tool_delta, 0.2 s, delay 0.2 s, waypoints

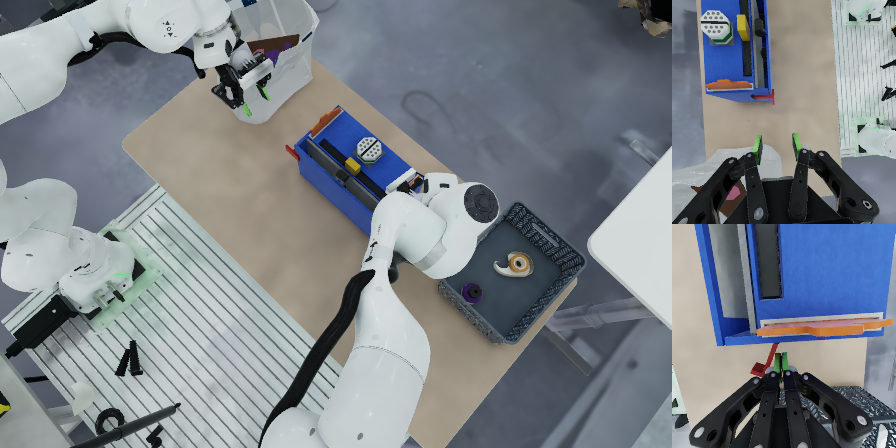R 178 1036 310, -22 96 20, 69 1 72, 0. L -182 907 563, 27 93 -27, -70 0 -71, 49. Camera 1183, 0 96 29, 100 0 0

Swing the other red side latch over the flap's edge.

R508475503499505499501 L501500501501500500499
